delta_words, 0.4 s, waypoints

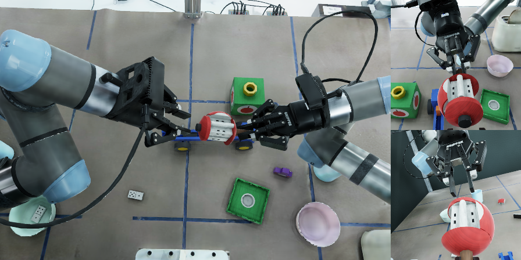R 117 552 198, -94 31 -16, -8 27 96, 16. L -18 498 199, 69 72 1, 0 1 -100, 32. Camera 807, 1 94 35, 100 -1 0

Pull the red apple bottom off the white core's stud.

R right 0 tipaway 0 close 16 L right 17 down 19 close 1
